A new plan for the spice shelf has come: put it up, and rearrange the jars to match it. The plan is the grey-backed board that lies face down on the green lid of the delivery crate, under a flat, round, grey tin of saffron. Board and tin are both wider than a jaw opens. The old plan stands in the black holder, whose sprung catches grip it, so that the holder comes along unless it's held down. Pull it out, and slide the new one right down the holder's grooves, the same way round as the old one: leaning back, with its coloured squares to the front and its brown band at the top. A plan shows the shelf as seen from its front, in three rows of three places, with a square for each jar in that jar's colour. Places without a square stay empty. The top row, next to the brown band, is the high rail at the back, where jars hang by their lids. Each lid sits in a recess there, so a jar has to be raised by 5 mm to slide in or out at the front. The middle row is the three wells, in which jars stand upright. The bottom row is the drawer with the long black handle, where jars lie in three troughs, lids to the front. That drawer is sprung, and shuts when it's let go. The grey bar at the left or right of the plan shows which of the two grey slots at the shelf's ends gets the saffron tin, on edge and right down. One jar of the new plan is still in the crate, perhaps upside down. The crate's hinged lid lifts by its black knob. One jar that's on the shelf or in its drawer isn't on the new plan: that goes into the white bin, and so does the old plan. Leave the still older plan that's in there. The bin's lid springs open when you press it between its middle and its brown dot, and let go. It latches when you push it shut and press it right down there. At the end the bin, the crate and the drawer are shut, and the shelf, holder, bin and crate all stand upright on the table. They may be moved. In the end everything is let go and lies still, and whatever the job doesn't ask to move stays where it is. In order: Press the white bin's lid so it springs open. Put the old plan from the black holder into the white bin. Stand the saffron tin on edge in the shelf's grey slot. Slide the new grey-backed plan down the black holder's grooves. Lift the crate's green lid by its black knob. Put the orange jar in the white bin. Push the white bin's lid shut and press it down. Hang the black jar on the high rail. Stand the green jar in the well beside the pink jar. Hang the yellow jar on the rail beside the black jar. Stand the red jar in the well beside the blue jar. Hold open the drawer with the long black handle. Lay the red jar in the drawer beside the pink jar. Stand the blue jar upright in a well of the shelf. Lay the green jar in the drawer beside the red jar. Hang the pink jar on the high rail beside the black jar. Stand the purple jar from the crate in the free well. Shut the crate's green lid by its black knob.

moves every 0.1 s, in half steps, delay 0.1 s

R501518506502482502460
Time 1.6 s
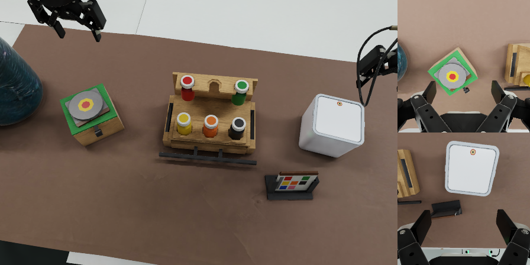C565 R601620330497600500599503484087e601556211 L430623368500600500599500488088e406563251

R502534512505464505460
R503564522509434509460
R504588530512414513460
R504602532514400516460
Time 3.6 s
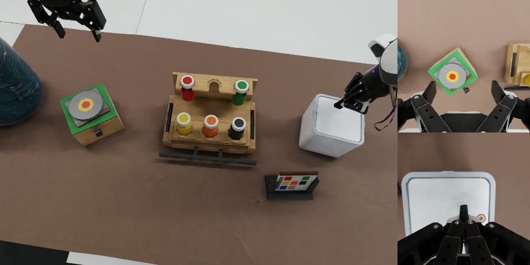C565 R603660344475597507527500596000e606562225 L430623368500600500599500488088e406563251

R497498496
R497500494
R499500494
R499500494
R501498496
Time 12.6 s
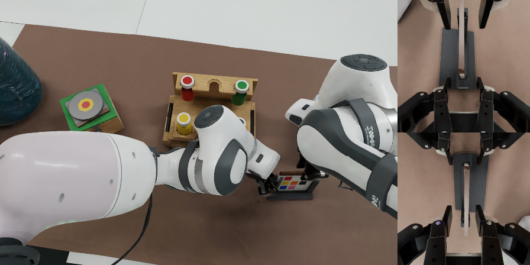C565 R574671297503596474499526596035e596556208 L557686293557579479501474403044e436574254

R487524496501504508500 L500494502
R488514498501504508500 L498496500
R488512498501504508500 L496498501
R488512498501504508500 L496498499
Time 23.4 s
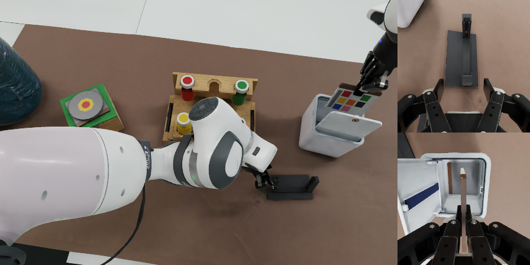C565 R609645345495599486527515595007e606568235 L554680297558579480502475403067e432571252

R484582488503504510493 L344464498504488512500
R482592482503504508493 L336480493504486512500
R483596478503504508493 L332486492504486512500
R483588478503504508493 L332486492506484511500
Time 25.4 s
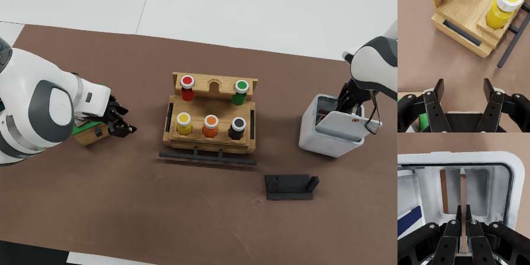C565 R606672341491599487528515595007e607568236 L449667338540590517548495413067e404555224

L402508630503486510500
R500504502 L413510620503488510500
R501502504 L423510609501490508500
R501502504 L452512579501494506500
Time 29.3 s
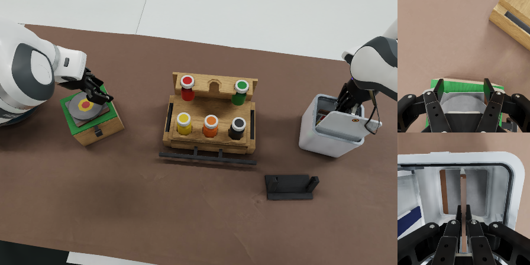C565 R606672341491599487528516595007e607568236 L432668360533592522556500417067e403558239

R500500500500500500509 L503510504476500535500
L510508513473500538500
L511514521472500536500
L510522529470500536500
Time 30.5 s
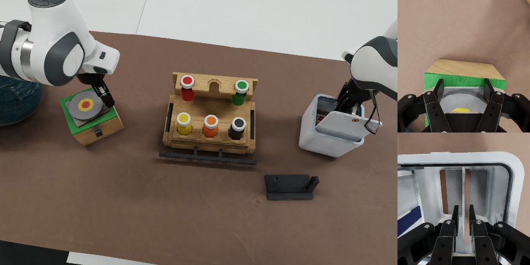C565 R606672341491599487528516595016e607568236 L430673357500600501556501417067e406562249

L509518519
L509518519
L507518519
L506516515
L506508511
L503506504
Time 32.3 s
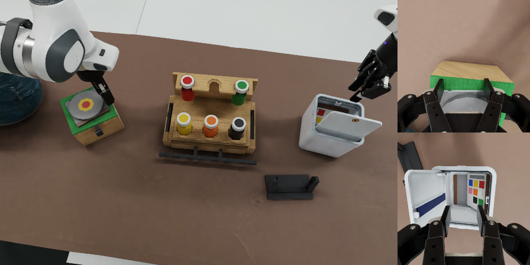C565 R604640343481598488525517595039e607565232 L429675360500600500557500418067e406563252

R464344472510492533500 L491474479
R447354465511492535500 L486478470498512500500
R432366456511492537500 L481480460498520500500
R408398441513494535500 L470482454498522500500
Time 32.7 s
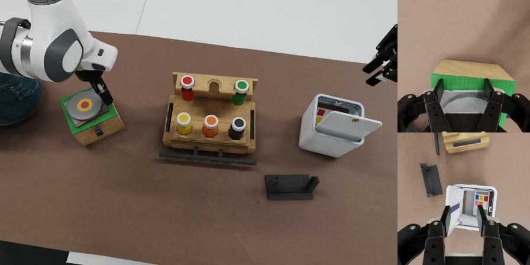C565 R598617339465593492518516597039e607562226 L428675360500600500556500417067e405563252

R390426428513494535500 L463482446500520500500
R376460413512494533500 L457482447500514500500
R370488400512496531500 L453482448500508500500
R369504396514498528500 L453482452
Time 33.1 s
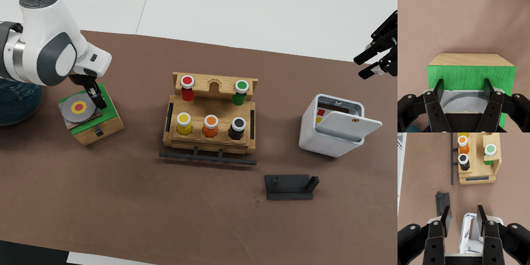C565 R581604331447585494511514598039e605559217 L424675357499600499549500413067e404562249

R369512394516500528500 L454482456
R369516392516500526500 L456482457
R371520394516502526500 L456482457
R373530396516502526500 L469482464504504497500
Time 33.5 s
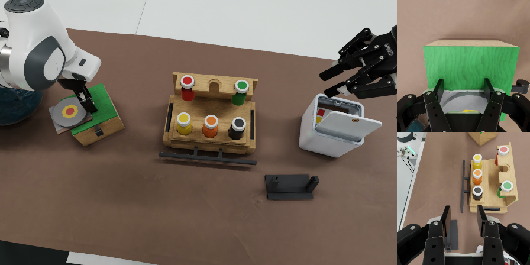C565 R556602317432573496504509599039e599555200 L417675353499600498549499413067e403560245

R376540399516504526500 L482482470504504497500
R395552409515504522500 L493482475504504497500
R415558420514506518500 L497482480501504496500
R452548444511508511500 L502454484503502496500
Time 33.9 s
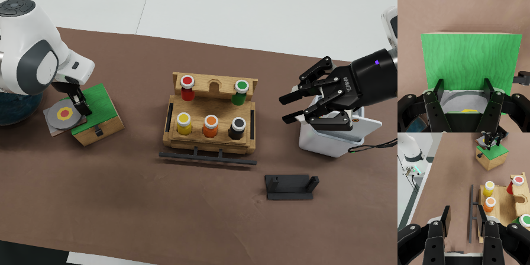C565 R539606307423564498502505600039e596554189 L414675351499600499549500413067e403559243

R483534464509508505500 L506428485503500496500
R501520480506508501500 L499408478514472480500
R505510489504506499500 L490400473521444463500
R505508491504506499500 L470418459525420448500
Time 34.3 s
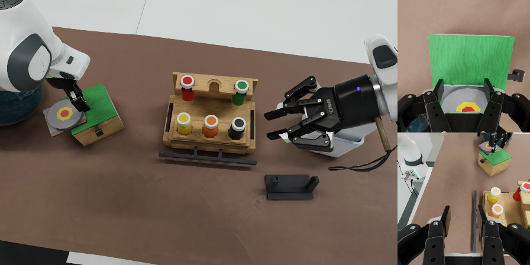C565 R534610302421561500502502600039e595554183 L415668352503600503554501416067e402558238

R505508493504506499500 L455438447526406440500
R505508491504506499500 L445464435519400431500
R505506491 L445478431510402424500
R503504492 L447484430503404419500
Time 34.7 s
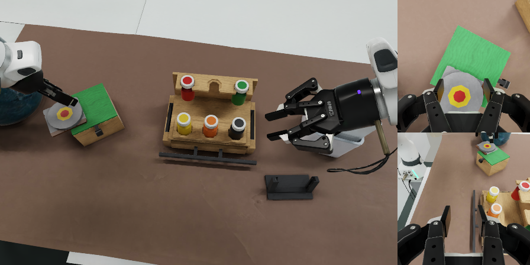C565 R535610302421561503504501600039e595554181 L408660348529593522584486448067e399555224

R499500496 L448486438501408415500
L455492445498414409500
R499500504 L459498451496420408500
R501500506 L470512459491430402500
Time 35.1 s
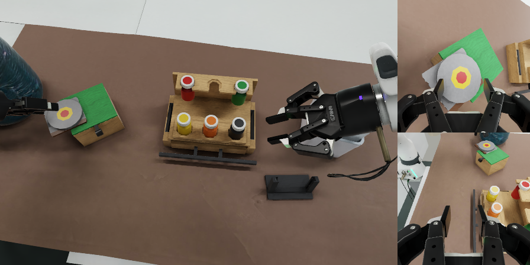C565 R535611300421561504505500600039e595555178 L398661340551575541584446493067e395555214

R501500506 L480520468489436399500
R499500504 L486522482490448409500
R499500504 L485530494492458420500
R499500504 L491520505495474448500
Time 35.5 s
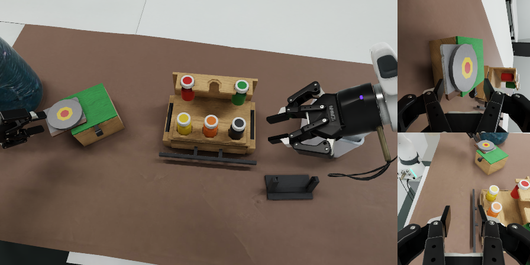C565 R535611301421561504505500600039e595555178 L394665333566549557545413521067e391555215

R499500504 L494510513500486472500
R499500504 L496496519502494488500
R499500504 L499484520505498493500
R499500504 L497478521507498495500
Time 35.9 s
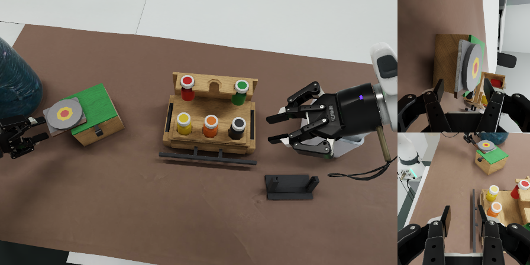C565 R535611301421561504505500600039e595555178 L393670331568541561530409528067e389556221

R499500504 L496478519507498495500
R499500504 L498484514506498497500
R499498504 L497492508
R498496502 L499498504
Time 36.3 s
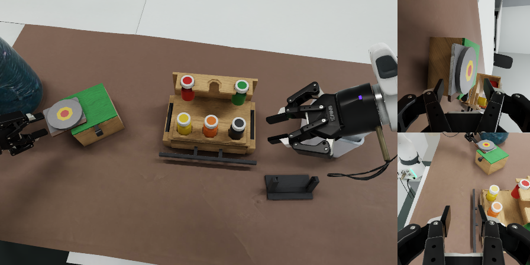C565 R535611301421561504505500600039e595555179 L393667334568538562528408526067e389556221

R498496502
hold
hold
hold
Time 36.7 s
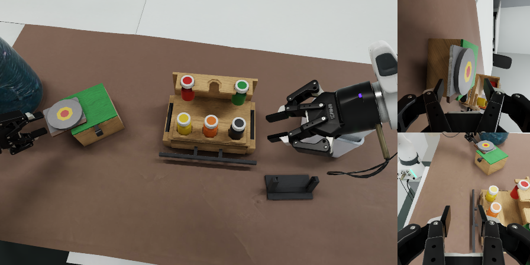C565 R535611301421561504505500600039e595555179 L393667334568538563528407526067e389556221

hold
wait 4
L493488495502508512500
L484476488505514524500
L480482486509528551500
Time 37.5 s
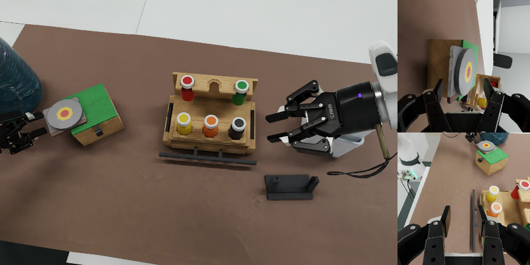C565 R535611301421561504505500600039e595555180 L392667334568539562530408525067e390556221

L480486486514540575500
L485486490516550591500
L487486492519558596500
L487486492518566594500
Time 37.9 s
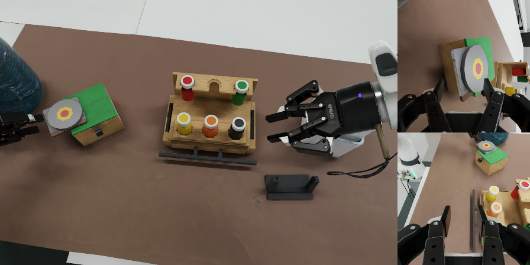C565 R535611301421561504505500600039e595555180 L390668333563560550564424510067e391555218

L483488492516572593500
L479490493511578587500
L475490495507582586500
L474490499502586578500
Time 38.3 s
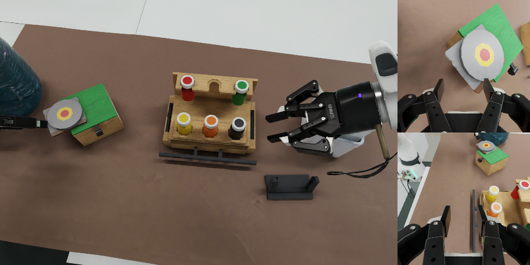C565 R535611301421561504505500600039e595555180 L388669332545584531589461475067e394555215

L472492502498590575500
L472494504491592568500
L471498508484594563500
L474508514483580553500
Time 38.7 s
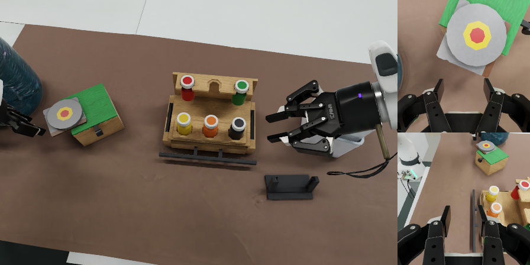C565 R535611301421561504505500600039e595555180 L386669330521597512575491435067e396555217

L476516517486568544500
L484526518492544529500
L490530517496524519500
L492518515500512512500
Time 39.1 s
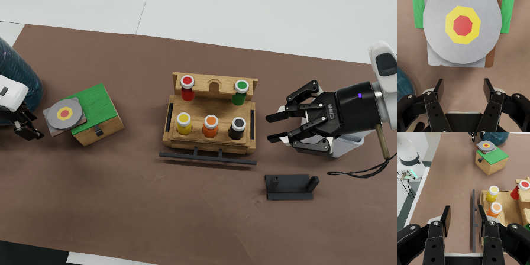C565 R535611301421561504505500600039e595555180 L385673330505600499552497415067e397555224

L490504517505506509500
L490492517507504507500
L490486517507504507500
L490484515507504507500
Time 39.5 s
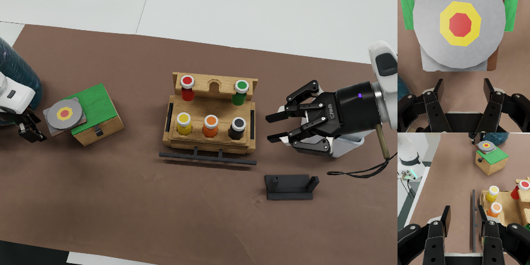C565 R535611301421561504505500600039e595555180 L385676330503600497550495413067e397556227

L490484515507504507500
L494486513507502505500
L497490506
L500494502
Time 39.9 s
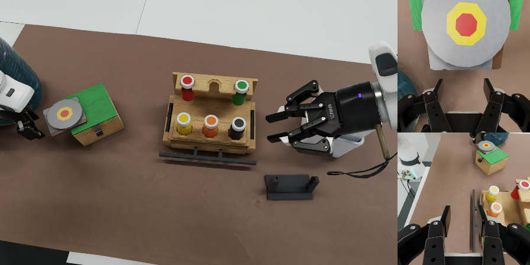C565 R535611301421561504505500600039e595555180 L384675332501600499548499412067e397556227

L502494498
L503496496
L503496496
L503496496
L501498494
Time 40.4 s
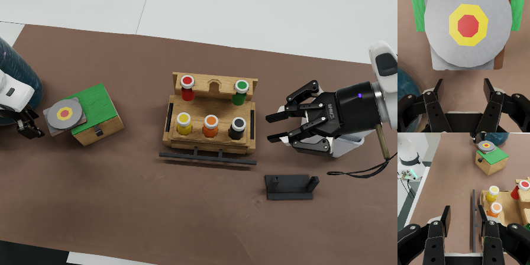C565 R535611301421561504505500600039e595555180 L384675333500600500548500412067e397556227

L501500494
L499500494
L499502494
L499502494
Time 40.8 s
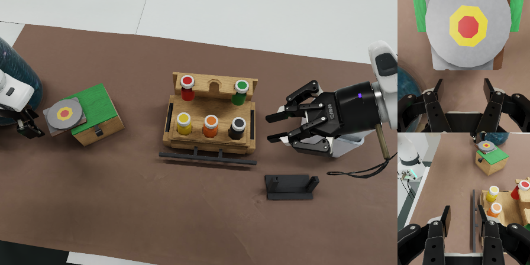C565 R535611301421561504505500600039e595555180 L384674333500600500548500413067e397555227

L499502496
hold
hold
hold
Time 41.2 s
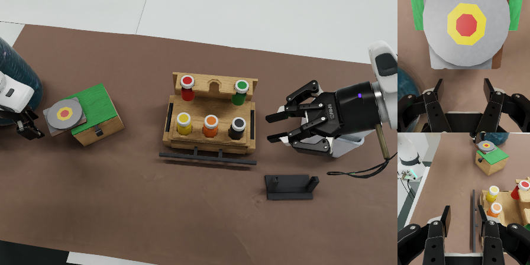C565 R535611301421561504505500600039e595555180 L384675332501600500549500413067e397555226

hold
L512500502
L523500505
L532500512
L537500517
L537500521
L536500526
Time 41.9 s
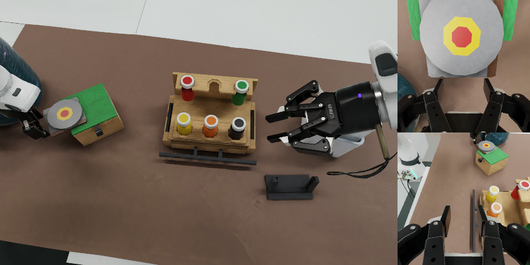C565 R535611301421561504505500600039e595555180 L388675333501600500549500413067e398555226

L536500532
L537500536
L537502537
L539506539
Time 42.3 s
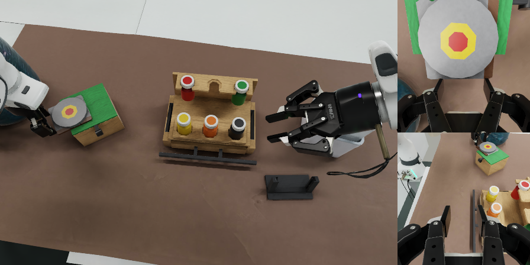C565 R535611301421561504505500600039e595555180 L393673334500600501549501413067e398555227

L539510539
L540514541
L529516537
L518516532
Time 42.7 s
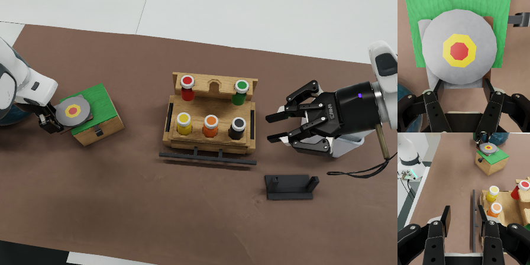C565 R535611301421561504505500600039e595555180 L398673337500600502549502413067e399556228

L509514525
L507512523
L505490520
L502470516
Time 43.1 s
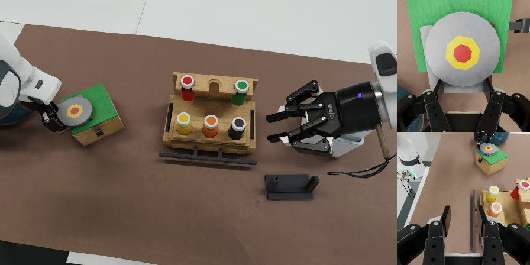C565 R535611301421561504505500600039e595555180 L399673338500600502549502413067e399556229

L524460527
L547456536
L570470545
L587486551
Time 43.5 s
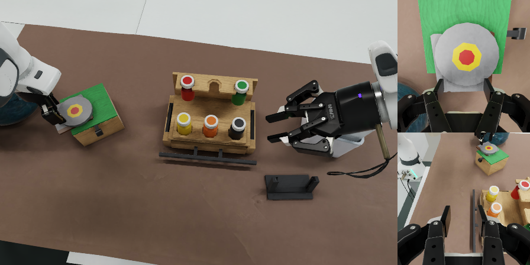C565 R535611301421561504505500600039e595555180 L402667341500600502549502413067e400556230

L577502546
L575514551494500499500
L575516553494500499500
L567514550494500499500
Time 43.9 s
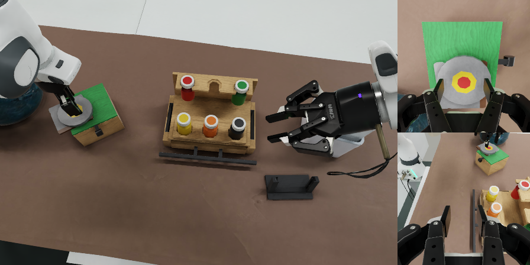C565 R535611301421561504505500600039e595555180 L413665347499600502549502413067e402557234

L563512546494500499500
L554510543
L547508538
L539508533
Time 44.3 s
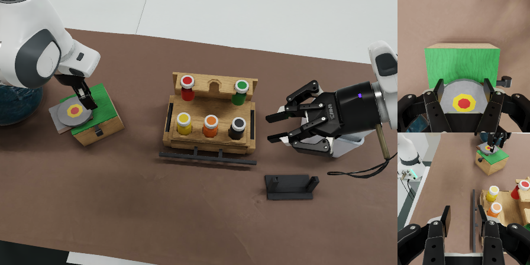C565 R535611301421561504505500600039e595555180 L423666352500600501549501413067e404558240

L525508525
L514508516
L506516511
L503522510
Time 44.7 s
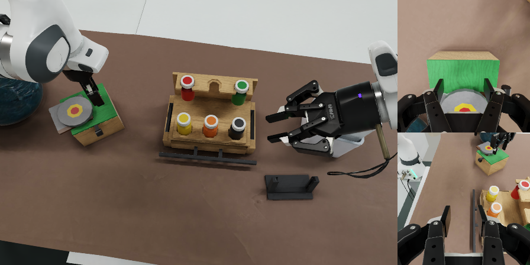C565 R535611301421561504505500600039e595555180 L426666354500600501549501413067e404559243

L503526508
L503524510
L503524510
L504526512
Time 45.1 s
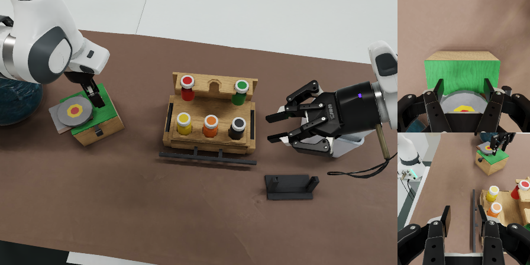C565 R535611301421561504505500600039e595555180 L426668354500600500549500413067e405560244

L504528512
L504528512
L503524510
L503520510
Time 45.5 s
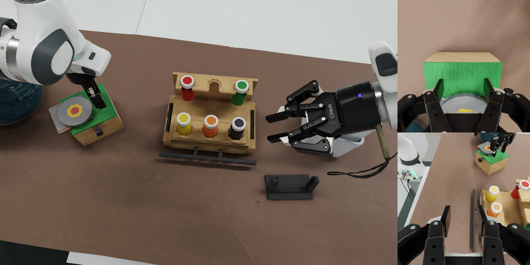C565 R535611301421561504505500600039e595555180 L426670354500600499549500413067e405560245

L503516508
L503512508
L503512508
L503512508
L503512508
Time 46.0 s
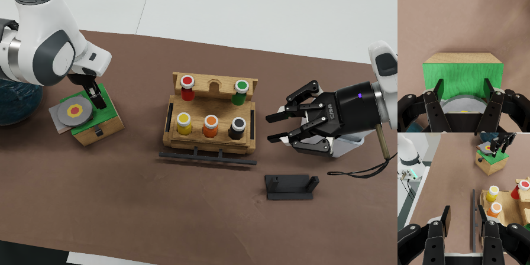C565 R535611301421561504505500600039e595555180 L426671355500600499549500413067e405560246

L503508506
L501504504
L499500504
L497496504
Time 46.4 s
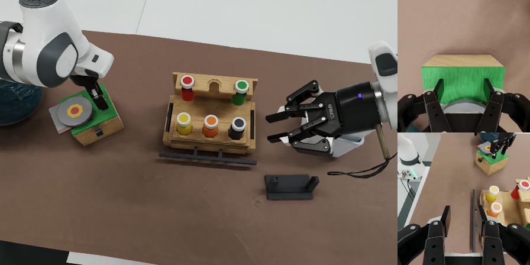C565 R535611301421561504505500600039e595555180 L427673355500600499549499413067e405561247

L497496504
L496496503
hold
hold
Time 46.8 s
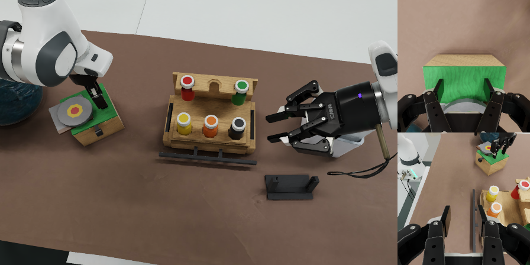C565 R535611301421561504505500600039e595555180 L427672356500600500549500413067e405561247

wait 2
L495476495
L491454493
L465456476
L440462459
L431474451
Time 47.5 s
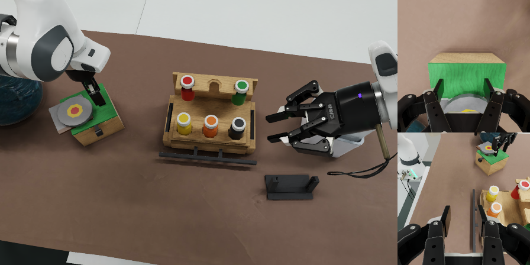C565 R535611301421561504505500600039e595555180 L425669356500600499550500413067e404560246

L421484438
L416490428
L424492429
L424492429502506498500
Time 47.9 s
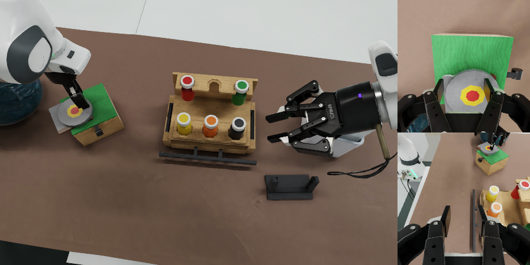C565 R535611301421561504505500600039e595555180 L413667351499600498551499414067e402559241

L424492429504506497500
L431494434504506497500
L427494433504506497500
L425494433504506497500
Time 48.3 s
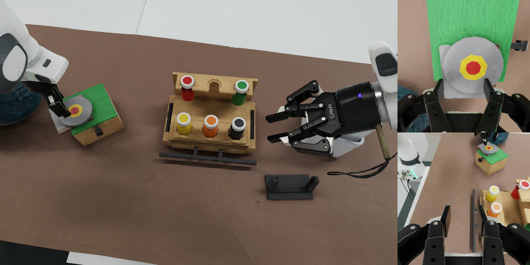C565 R535611301421561504505500600039e595555180 L402667344499600498551498414067e400557235

L431494438504506497500
L440512443506506497500
L451532448506506497500
L470554458506506497500
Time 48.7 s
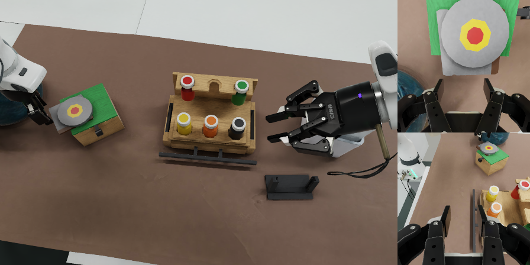C565 R535611301421561504505500600039e595555180 L391668338499600498551498414067e399556230

L486568468504506497500
L495550476504504497500
L500530484502504498500
L507514495
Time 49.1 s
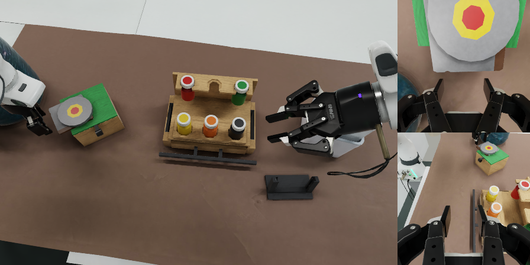C565 R535611301421561504505500600039e595555180 L388675335499600498550499414067e398556229

L517506504504504497500
L525504509504504497500
L534504512
L538506515
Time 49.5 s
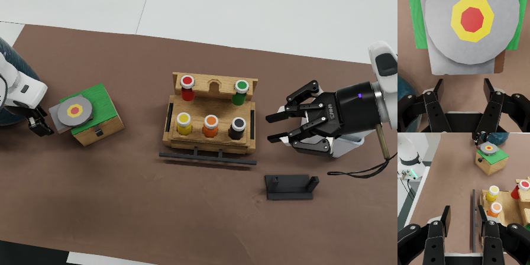C565 R535611301421561504505500600039e595555180 L389676335499600499550500413067e398556230

L539506519
L539506521
L541506521
L541506521
